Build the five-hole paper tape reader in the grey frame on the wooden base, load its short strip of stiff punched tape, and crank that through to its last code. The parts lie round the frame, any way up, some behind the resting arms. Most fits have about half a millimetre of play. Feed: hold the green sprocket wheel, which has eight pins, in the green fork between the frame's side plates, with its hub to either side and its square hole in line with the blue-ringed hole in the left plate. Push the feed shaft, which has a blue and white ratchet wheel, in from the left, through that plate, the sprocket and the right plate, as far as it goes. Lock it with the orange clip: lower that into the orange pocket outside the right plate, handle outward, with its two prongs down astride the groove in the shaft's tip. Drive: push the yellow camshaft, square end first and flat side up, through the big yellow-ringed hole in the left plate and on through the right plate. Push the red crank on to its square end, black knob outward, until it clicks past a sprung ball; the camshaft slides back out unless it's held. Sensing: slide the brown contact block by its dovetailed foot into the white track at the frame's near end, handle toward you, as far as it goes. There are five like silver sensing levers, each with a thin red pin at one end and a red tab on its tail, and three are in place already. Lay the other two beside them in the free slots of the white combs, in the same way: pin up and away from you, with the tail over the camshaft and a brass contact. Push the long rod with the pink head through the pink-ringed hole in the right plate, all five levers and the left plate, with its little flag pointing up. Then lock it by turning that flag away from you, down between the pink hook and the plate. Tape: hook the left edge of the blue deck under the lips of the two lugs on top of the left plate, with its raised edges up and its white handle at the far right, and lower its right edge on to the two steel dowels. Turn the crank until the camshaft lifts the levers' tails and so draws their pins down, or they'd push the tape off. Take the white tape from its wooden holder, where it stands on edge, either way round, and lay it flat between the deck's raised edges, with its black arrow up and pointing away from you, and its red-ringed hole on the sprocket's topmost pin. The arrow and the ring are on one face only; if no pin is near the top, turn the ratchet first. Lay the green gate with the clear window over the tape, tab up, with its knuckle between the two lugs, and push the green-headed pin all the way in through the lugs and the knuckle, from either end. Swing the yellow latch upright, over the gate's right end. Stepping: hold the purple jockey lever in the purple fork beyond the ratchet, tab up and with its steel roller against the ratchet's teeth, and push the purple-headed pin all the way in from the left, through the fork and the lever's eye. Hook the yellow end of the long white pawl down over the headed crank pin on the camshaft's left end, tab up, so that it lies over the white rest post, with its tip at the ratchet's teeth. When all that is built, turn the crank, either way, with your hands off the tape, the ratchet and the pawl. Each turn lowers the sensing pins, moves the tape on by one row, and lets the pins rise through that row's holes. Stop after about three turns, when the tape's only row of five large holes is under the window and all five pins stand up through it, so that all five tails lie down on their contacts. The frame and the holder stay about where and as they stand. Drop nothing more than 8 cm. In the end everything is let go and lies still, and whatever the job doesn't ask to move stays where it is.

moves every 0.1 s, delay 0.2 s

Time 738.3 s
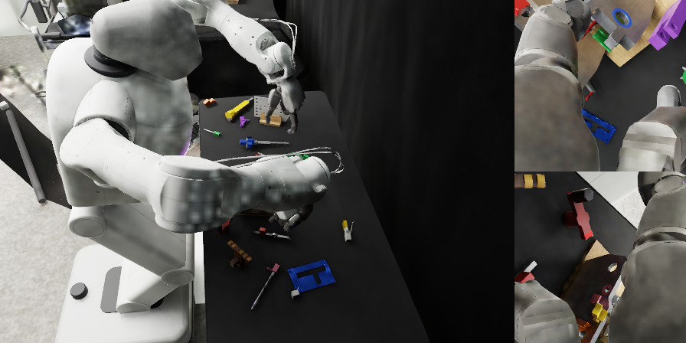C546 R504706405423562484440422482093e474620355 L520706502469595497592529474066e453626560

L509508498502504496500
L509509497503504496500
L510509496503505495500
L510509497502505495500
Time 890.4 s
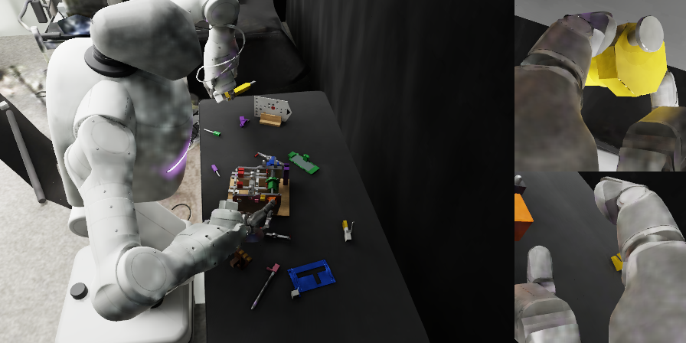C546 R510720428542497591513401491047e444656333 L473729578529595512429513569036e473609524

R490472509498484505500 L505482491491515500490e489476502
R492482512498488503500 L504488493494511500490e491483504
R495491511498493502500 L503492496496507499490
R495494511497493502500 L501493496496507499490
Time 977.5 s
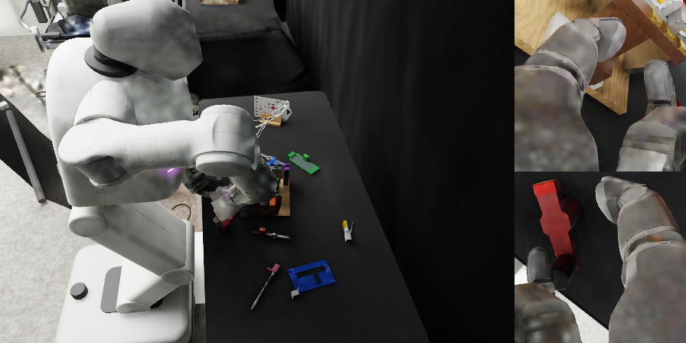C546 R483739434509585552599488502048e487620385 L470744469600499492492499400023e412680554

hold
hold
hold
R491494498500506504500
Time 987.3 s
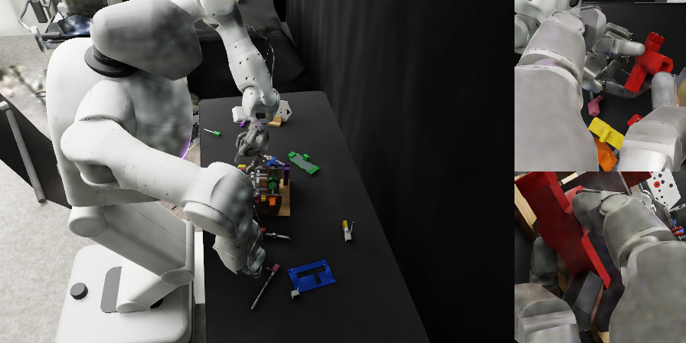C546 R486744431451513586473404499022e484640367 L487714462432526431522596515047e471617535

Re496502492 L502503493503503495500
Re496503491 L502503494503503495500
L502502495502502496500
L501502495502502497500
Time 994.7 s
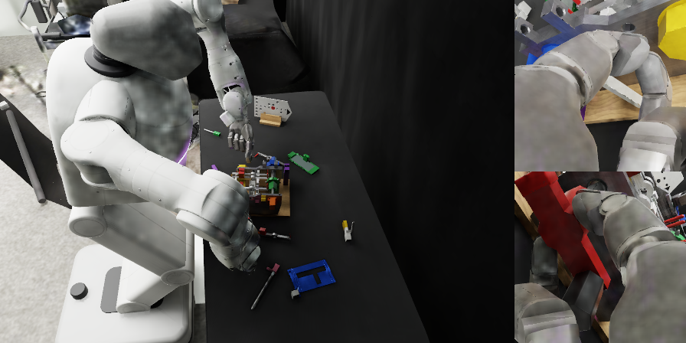C546 R486744432458518589471404505022e482640363 L495737492508523403484596521000e457631556

L499506500500497501500
L499506500500497501500
L498505500
L499504499500498501500
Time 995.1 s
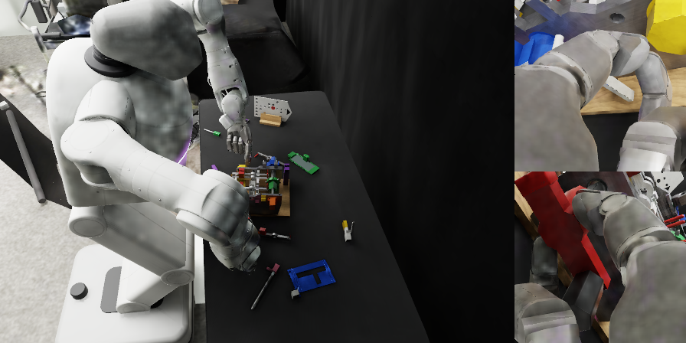C546 R486744432458518589471404505022e482640363 L494740492512523403481596521000e457633556

L499504500500497501500
L499503500
L499503500500498501500
L500503500
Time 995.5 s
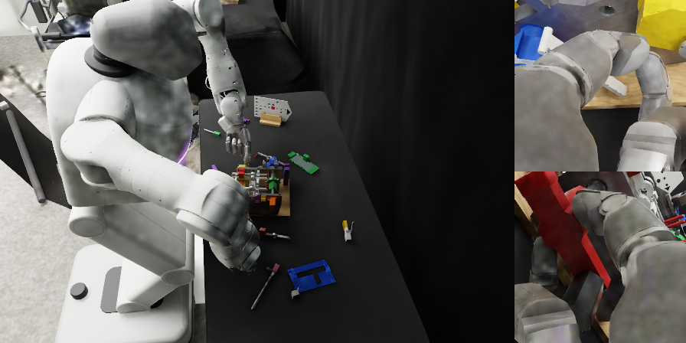C546 R486744432458518589471404506022e482640363 L493742492514524404480596521000e457634555

L500503500500498501500
L499503500
L499504500499498501500
L500504500499497501500
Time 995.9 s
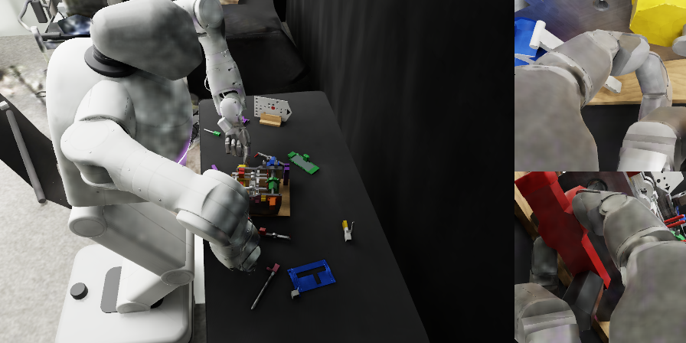C546 R486744432458518589471404506022e482640363 L493743492515524404479595521000e457635555

L499503499
L499503499500498501500
L499503500
hold
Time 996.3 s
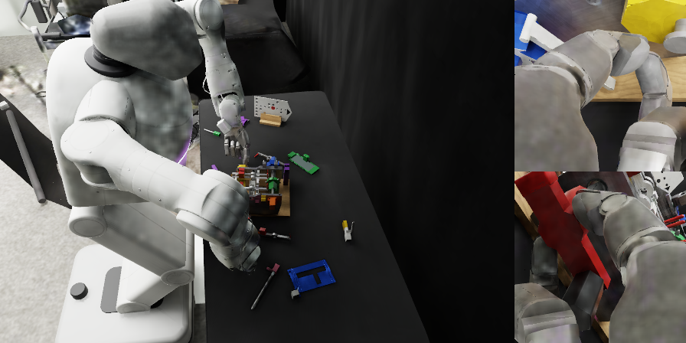C546 R486744432458518589471404506022e482640363 L492745492517524404477595520000e457636555

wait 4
L500500499
L500500498
L500500497
L500500497
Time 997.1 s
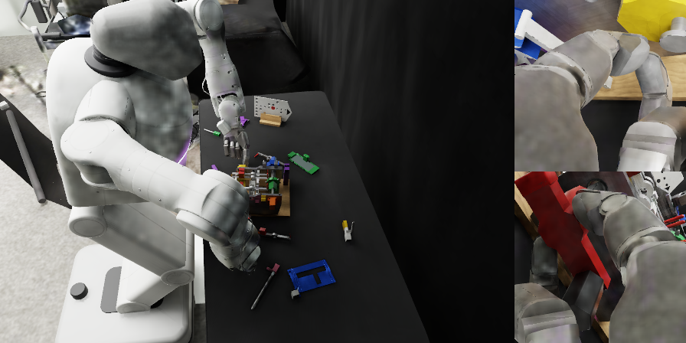C546 R486744432458518589471404506022e482640363 L492745491518524405477595519000e457637555

L500500497
L500500497
L500500497
L500500498
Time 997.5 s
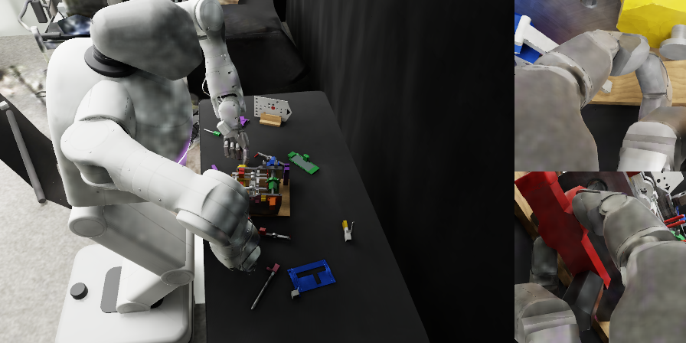C546 R486744432458518589471404506022e482640363 L492745490518524405477595519000e458637555

L499500498
L499500497
L500500497
L500500497
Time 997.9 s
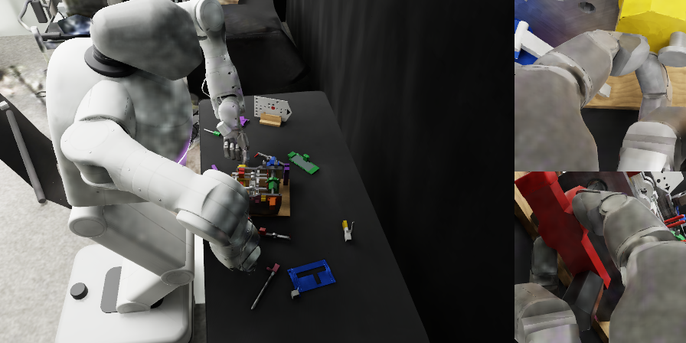C546 R486744432458518589471404506022e482640363 L492745489518524405477595519000e458637554

L500500497
L500500497
L499500497
L500500500
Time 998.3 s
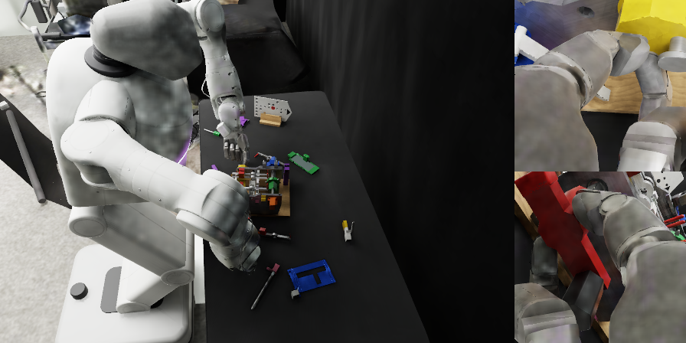C546 R486744432458518589471404506022e482640363 L492745489518524405477595520000e458637554

hold
hold
hold
R500499501500501498490
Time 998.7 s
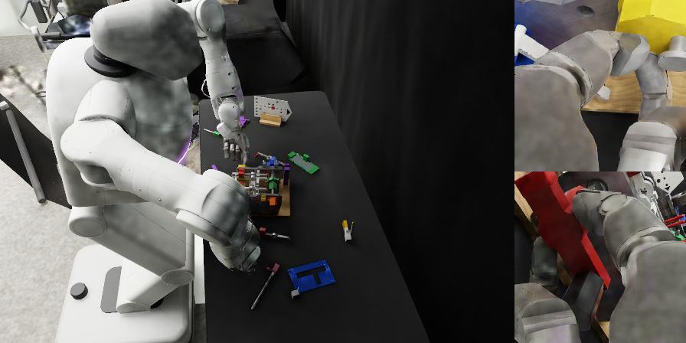C546 R486744432458518589471404506022e481640363 L492745489518524405477595520000e458637554

R500499502499502497490
hold
hold
hold
hold
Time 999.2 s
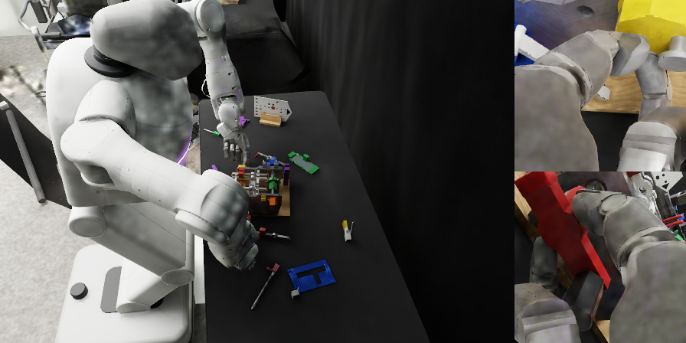C546 R486744433460520589469405507022e481640362 L492745489518524405476595520000e458637554

R500499501
R500500503
R500500503
R500500503
R500500503
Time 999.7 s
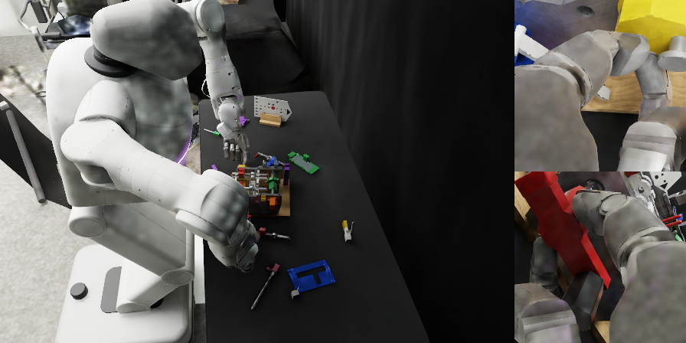C546 R486744434460520590469405507022e481640363 L492745489518524405476595520000e458637554

R500500502
R500500502
R500501503
R499501503
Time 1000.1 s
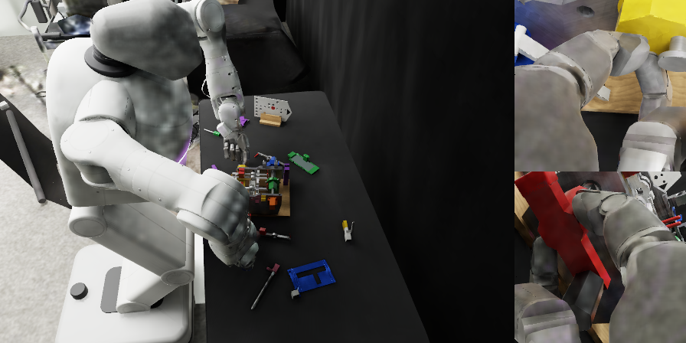C546 R487743435460520590469405507022e482640363 L492745489518524405476595520000e458637554

R499500503
R500500503
R500500503
R500500503
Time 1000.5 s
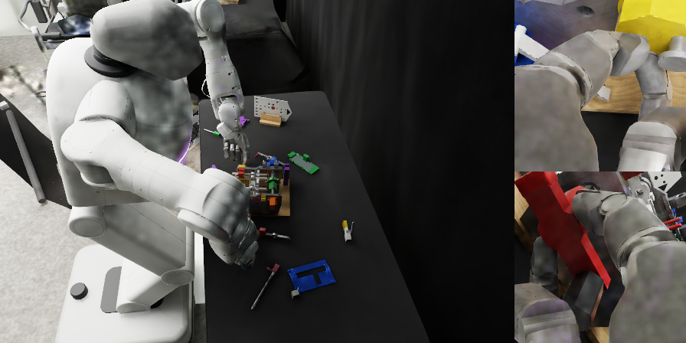C546 R487744436460520590469405507022e482640364 L492745489518524405476595520000e458637554

R500500504
R500500503
R500500503
R500500504
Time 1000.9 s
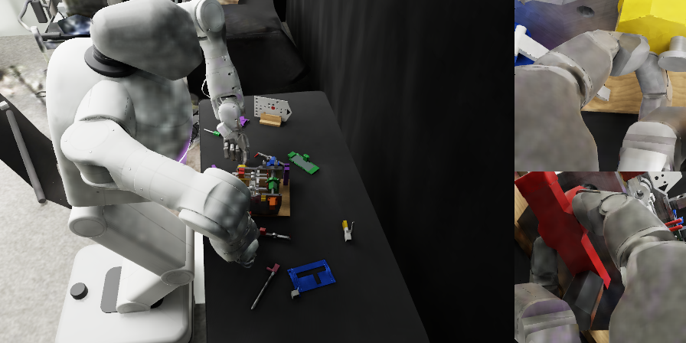C546 R487744437460520590469405507022e482640364 L492745489518524405476595520000e458637554

R500500503
R500500503
R500500503
R499500503
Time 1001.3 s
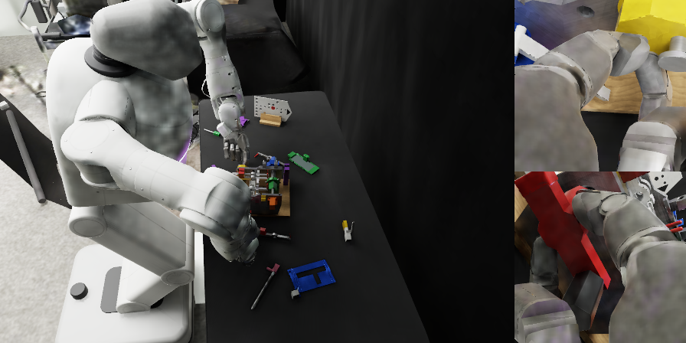C546 R487744438460520590469405507022e483641365 L492745489518524405476595520000e458637554

R500500503
R500500504
R500500503
R500500503
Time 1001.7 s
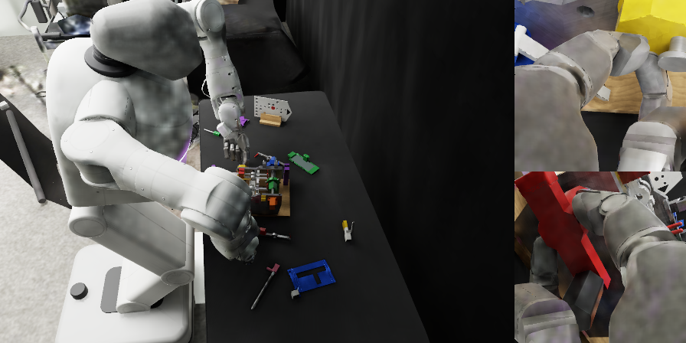C546 R487744439460520590469405507022e483641365 L492745489518524405476595520000e458637554

R499500504
R499500503
R500500503
R500500504
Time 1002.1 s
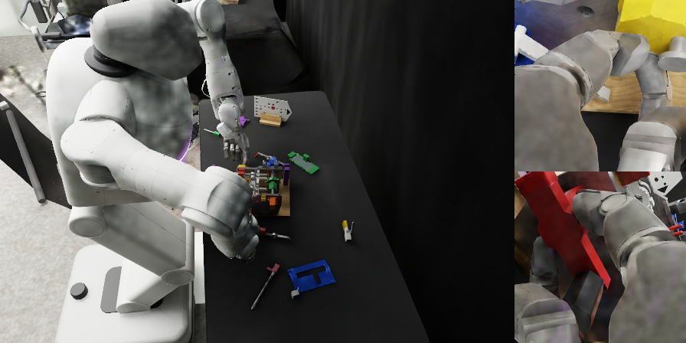C546 R487744440460520590469405507022e483641366 L492745489518524405476595520000e458637554

R500500503
R500500500
hold
R500500500
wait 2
R500499501
hold
R500500501
R500500502
R500500502
R500500500
hold
R500500500
hold
R500499500500500500516
R500499500500500500516
R500500500500500500513
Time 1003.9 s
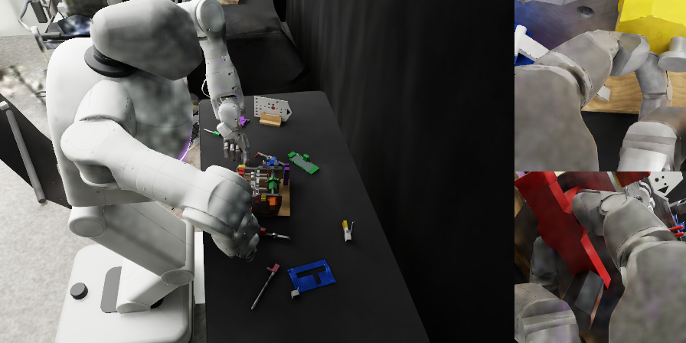C546 R487744441460520589469405507022e483641366 L492745489518524405476595519000e458637554

hold
hold
hold
hold
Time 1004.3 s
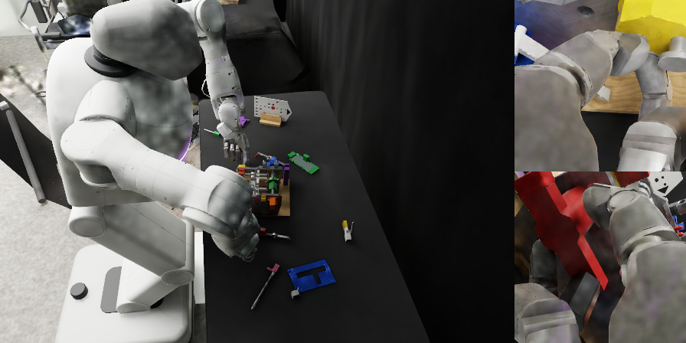C546 R487744441460520590469405507032e483641366 L492745489518524405476595519000e458637554

R500500499
R499499499
R498500497
R497501496
R496501495
R495501495
R496501495
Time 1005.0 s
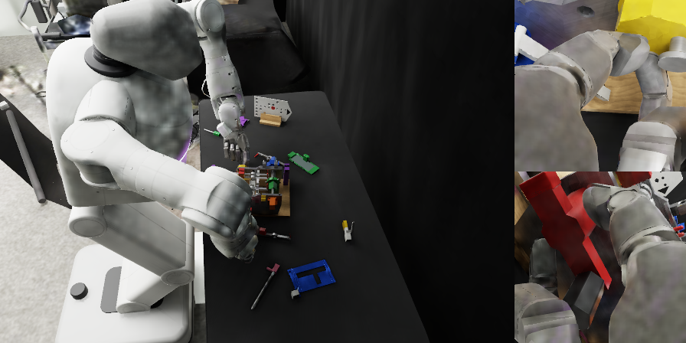C546 R486744439460520590469405507032e483641365 L492745489518524405476595519000e458637554

R496501495
R497500497
R498500497
R498501497
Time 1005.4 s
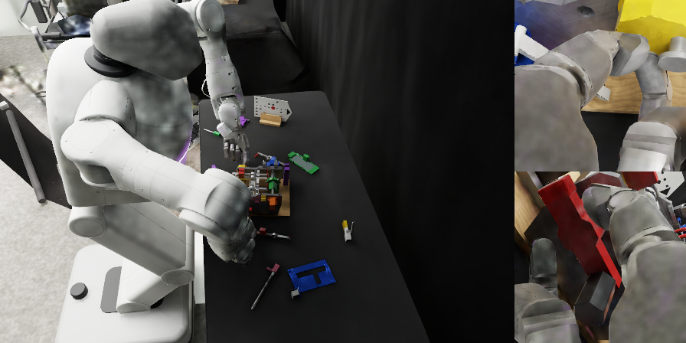C546 R484744438460520590469405507032e482641364 L492745489518524405476595519000e458637554

R497501497
R497501497
R498501497
R498501497
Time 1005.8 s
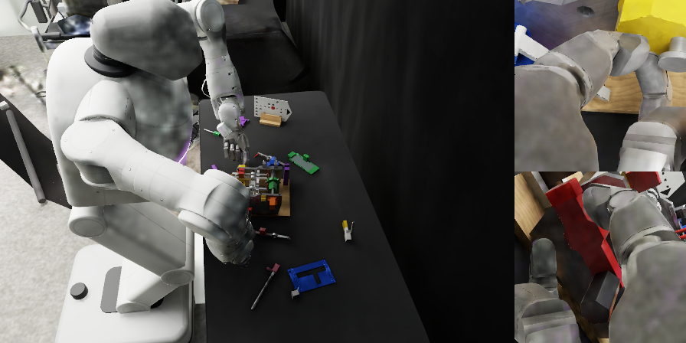C546 R483744436460520590469405507032e482641364 L492745489518524405476595519000e458637554

R497500497
R497500497
R498501497
R498501498e496502493
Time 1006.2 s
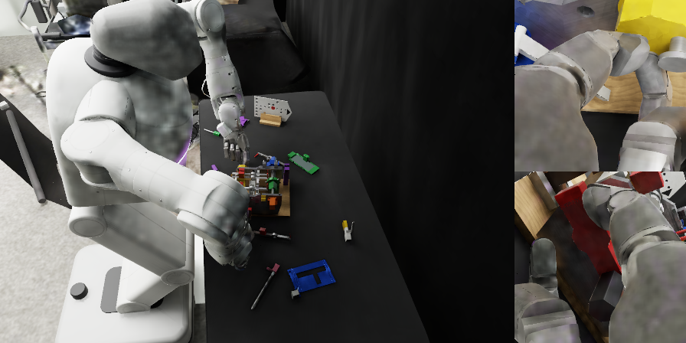C546 R482745435460520590469405507032e481641363 L492745489518524405476595519000e458637554

R498500498e496502493
R497501497
R497501497
R498500498
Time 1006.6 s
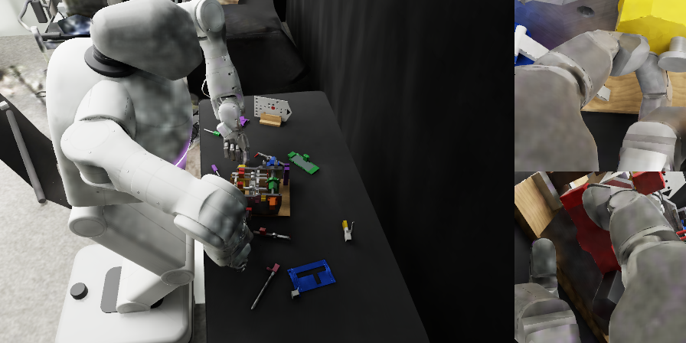C546 R481745434460520590469405507032e480642361 L492745489518524405476595519000e458637554

hold
hold
hold
hold
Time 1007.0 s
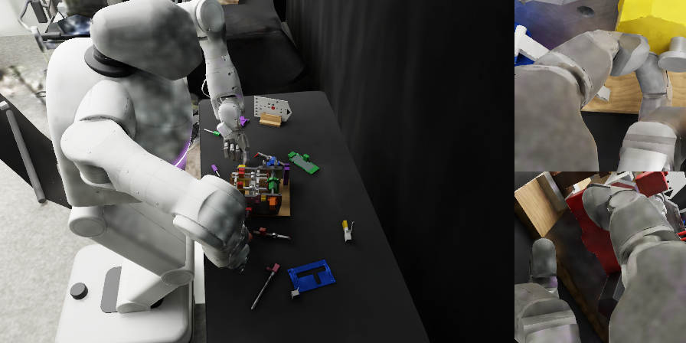C546 R481745434460520590469405507032e479639360 L492745489518524405476595519000e458636555

R506486483500494497510 L506486514500504497540
R511472466500489494510 L512471528499508494540
R514472464499488491505 L516467523498512491533
R514476467499488489500 L516467511498514490514
R511484478499492490500 L511476505499511493506
R508492487499496492500e489493487 L507486502500508495500
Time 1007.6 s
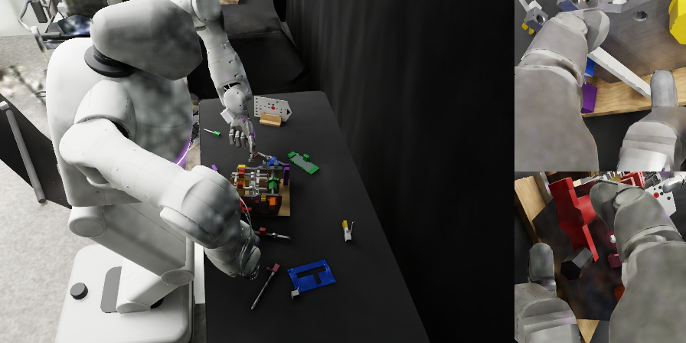C546 R485734419447527580456410501041e476630355 L497732496503519402491598519047e456629557

R506494489500496492500e488497486 L505489501500507495500
R506494489500496492500 L506488501500507495500
R504496493499498495500 L504492501500505497500
R505497494499499494500 L504493500500506497500
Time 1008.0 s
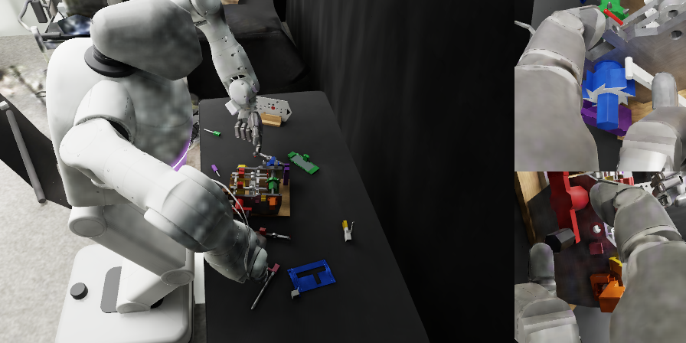C546 R488731413445534576445416498041e472626351 L500725496492518402501598518047e456625557

R506497492499498491500e488499488 L504490498500508495500
R506497492499499490500e486499486 L505488497500509495500
R505498494499500493500 L505491499501507496500
R505499495498500492500 L504492497501507496500
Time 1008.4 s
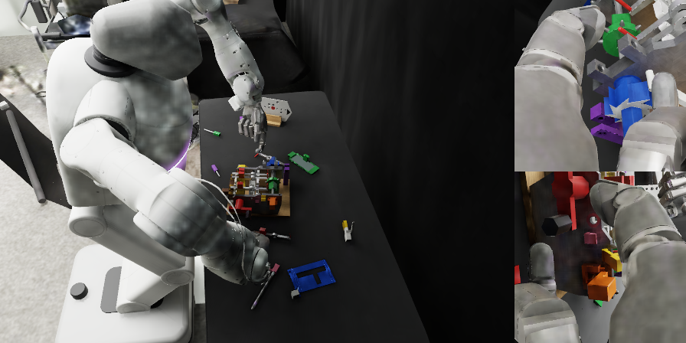C546 R490729410449542575436424499041e469624348 L501721495482518403508598516047e457624556

R506501495498500489500 L504491495500510495500
R506501495498500489500e488503489 L505490494500511494500
R505502496498501489500e487504488 L504491492501511494500
R506504498498503488500 L503493491501511494500
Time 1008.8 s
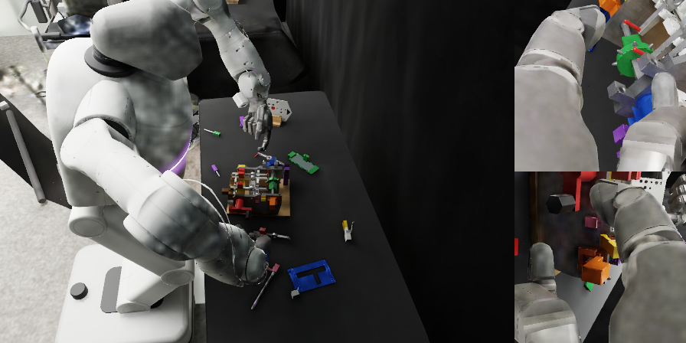C546 R492730408454550573427432500041e466624346 L502718493471519406516598515047e458622554

R505505498497502489500 L502494491501510495500
R504505499497502490500 L502495489502510496500
R504506501497503490500 L502496488502510495500
R503508501497503490500 L501497488501510495500
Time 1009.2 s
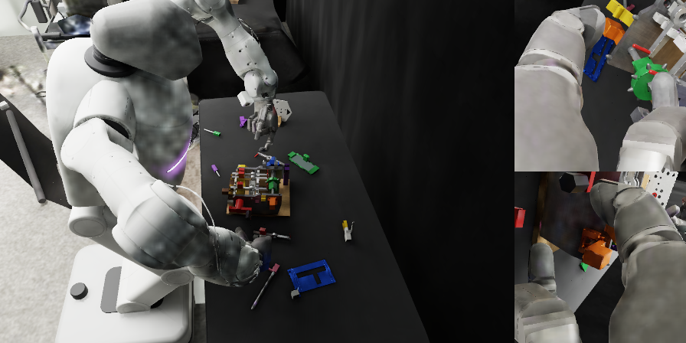C546 R495731407468561572415448505041e462626342 L503714488456523413526596512047e462620550

R502505501499501494500e497507496 L501498493501507497500
R501505502499501495500 L500500492501506497500
R502507502498503492500 L500501489502507496500
R502508503497503492500 L499501487502508496500
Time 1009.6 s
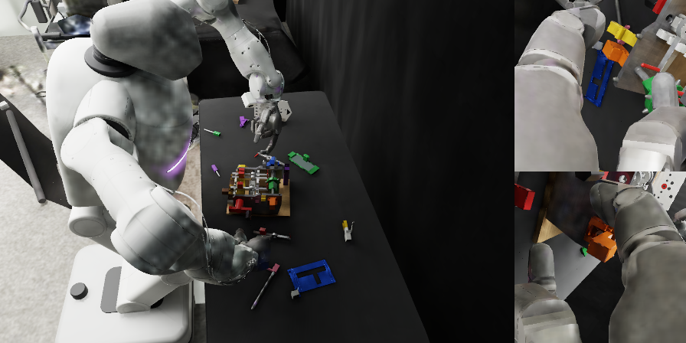C546 R496734408477566571409459509041e462628342 L503713483447527420533594510047e465620546

R502508503497502493500 L500502487502508497500
R501508504498502494500 L499503488502507497500
R501508504498502494500 L498504488502506497500
R501508504498501494500 L498504488501506497500
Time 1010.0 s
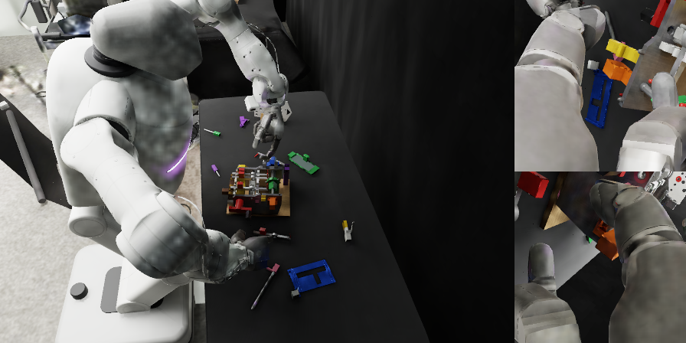C546 R497737410488571569406471514041e464632342 L502714477439532428538592508047e468620542

R501508504498501495500 L498504488501506497500
R501507503498502495500 L498505488502506497500
R501505502499502496500e496512496 L499504491502504498500
R501508505499501495500e496516496 L501502496
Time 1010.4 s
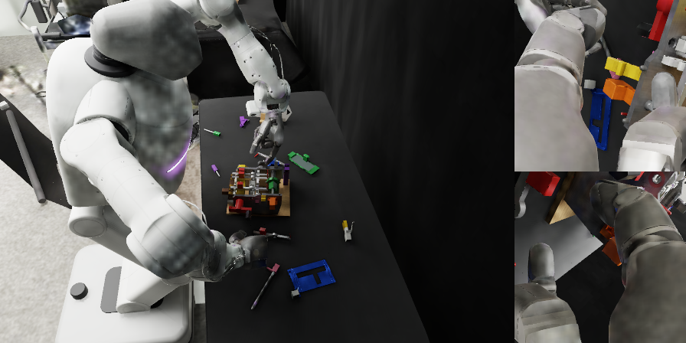C546 R498740411496573568404479517041e466635343 L501715472434535434542591506047e470620539

R501511506498502493500 L502501500
R500512507498502493500
R500511506498502494500
R500509505498502495500e490519494
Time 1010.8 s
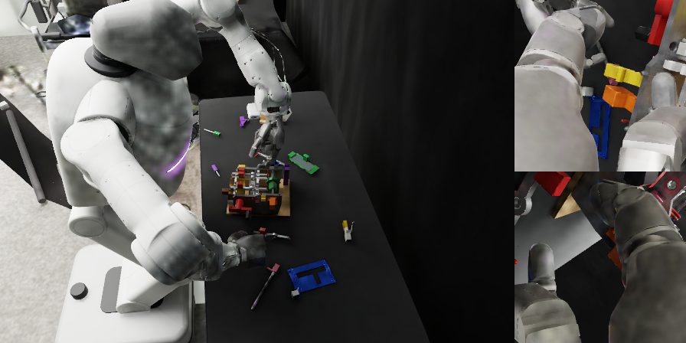C546 R499744414506575566403490520041e466642344 L500716470432536436543590506047e471620537

R500508504499502496500
R500508504499502498500
R500507504499501498500
R499506504499501498500
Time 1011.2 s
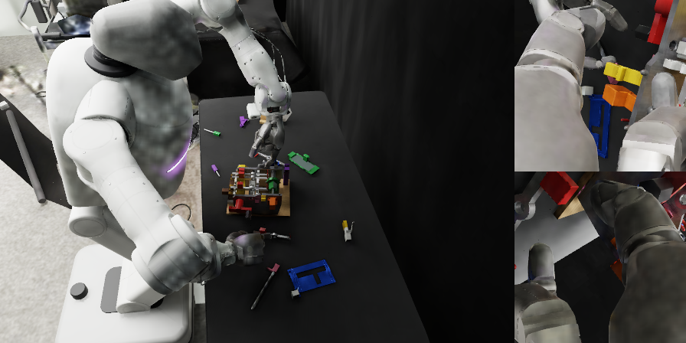C546 R499747416512576564403497522041e464649343 L500716470433536436543590506047e471620537

R499506503499501498500
R500505503
R499505503500501499500
R500504503500501498500e491511497
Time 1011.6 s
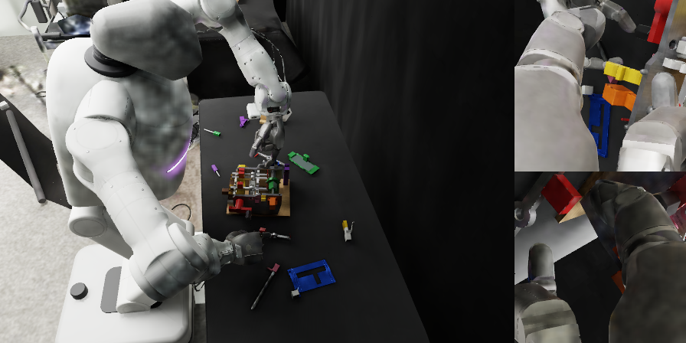C546 R499749418515576563403500523041e462654342 L500716471433536436543590506047e471620537

R499505501
R499504501499501499500
R500503502
R500504502500500499500
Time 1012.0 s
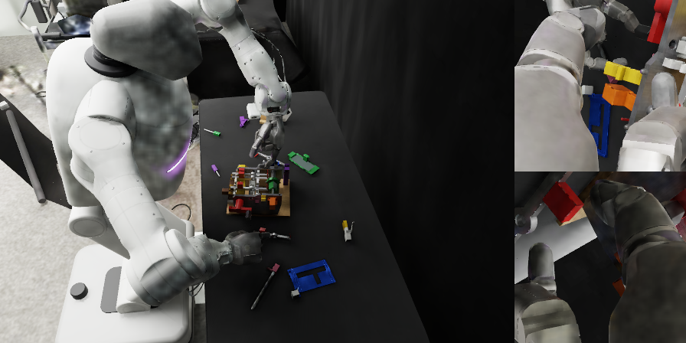C546 R499751419518576562403503524041e459658342 L501716471433536436543590506047e471620537

R500503502e492509497
R499503502499501499500e491509497
R499504501
R499504502500500499500
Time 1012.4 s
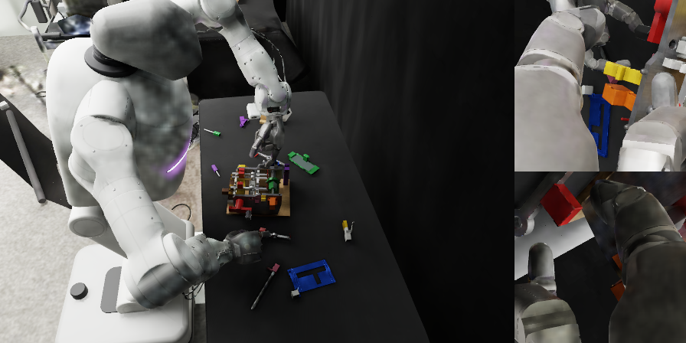C546 R500752420520576562403505525041e458660342 L501716471433536436543590506047e471620537

R501503502
R500503502500501499500e491509498
R500503503e488510497
R498504500
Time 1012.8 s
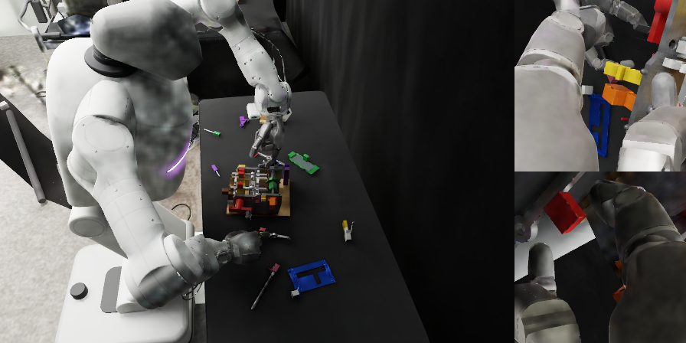C546 R500752422522575562403508525041e457663342 L501716471433537436543590506047e471620537

hold
hold
hold
hold
